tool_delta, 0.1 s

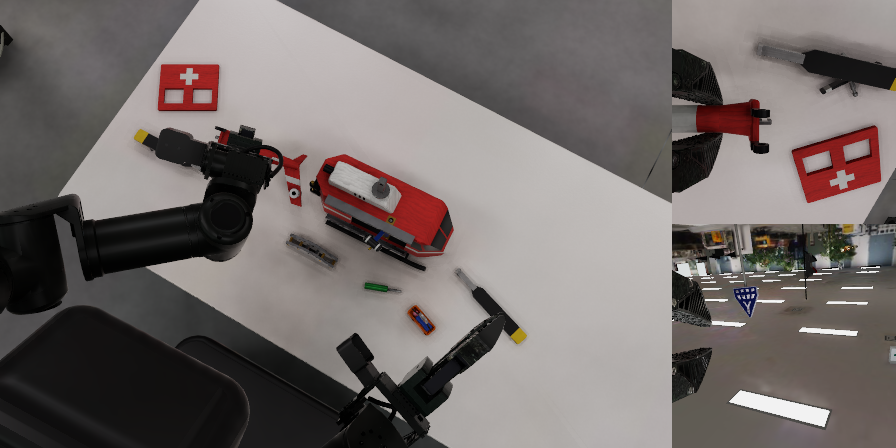R 229 903 105, 70 -39 60, -26 -92 -29, 21. L -172 1128 453, -12 86 49, 29 -44 85, 24. Camera 1179, 0 97 26, 100 0 0

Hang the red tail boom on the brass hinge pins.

R500500500500500500501 L500502499499500500476
